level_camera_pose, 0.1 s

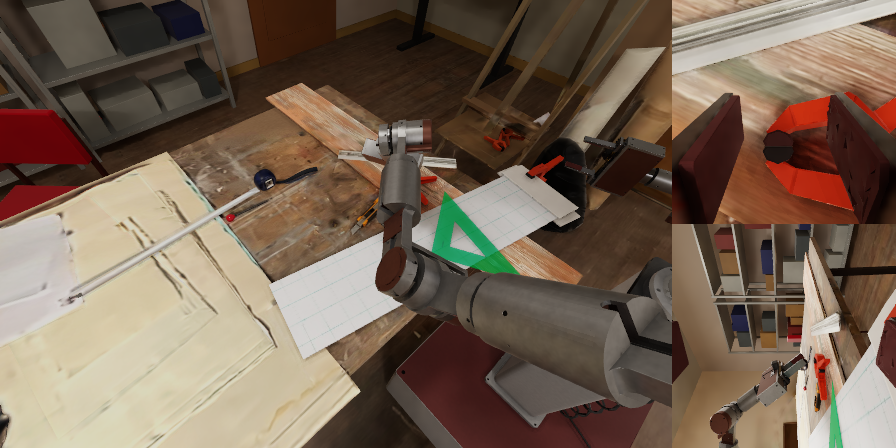R 702 595 716, -84 0 55, 0 100 0, 84. L 185 648 722, 27 76 58, 91 0 -42, 36. Camera 725, 0 79 61, 100 0 0
R675649429416500555500600500084 L546662431527576558591500458036

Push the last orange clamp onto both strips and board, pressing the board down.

L546659431527577558591500458000
